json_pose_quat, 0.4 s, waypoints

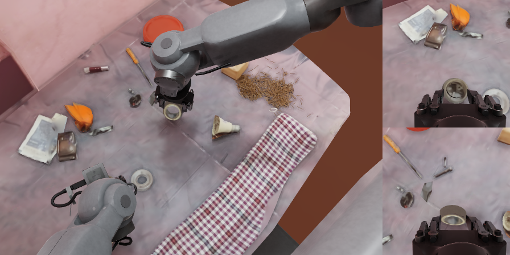R 521 -146 62, 18 -8 -98, -80 -59 -10, 49. L 479 115 48, 48 -12 -87, -26 -97 -1, 47. Camera 116 171 968, 33 -31 -89, -69 -73 0
{"right": {"position": [0.521, -0.146, 0.062], "rotation": [0.008, -0.886, 0.452, -0.099], "gripper": 0.049}, "left": {"position": [0.479, 0.115, 0.048], "rotation": [0.027, 0.958, -0.128, 0.256], "gripper": 0.047}}

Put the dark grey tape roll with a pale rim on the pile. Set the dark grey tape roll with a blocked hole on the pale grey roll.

{"right": {"position": [0.522, -0.125, 0.066], "rotation": [0.074, -0.858, 0.509, -0.017], "gripper": 0.006}, "left": {"position": [0.454, 0.065, 0.052], "rotation": [0.032, 0.958, -0.127, 0.256], "gripper": 0.000}}
